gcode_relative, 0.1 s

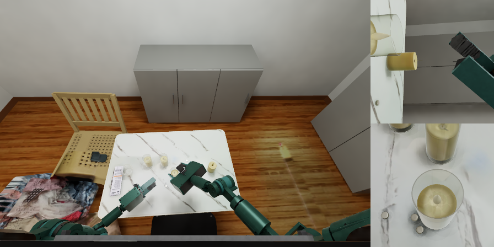R 360 41 182, 50 50 -70, 70 -72 -1, 80. L 302 164 156, 68 -73 -7, -2 -11 99, 80. Base. Camera 60 0 1013, 59 0 -81, 0 -100 1

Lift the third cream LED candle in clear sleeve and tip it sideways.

T1 G91 G1 X2.4 Y-1.2 Z-1.3 A-0.1 B-0.3 C0.0 S80.0
T2 G91 G1 X0.1 Y0.2 Z-1.6 A-0.3 B0.2 C0.2 S80.0
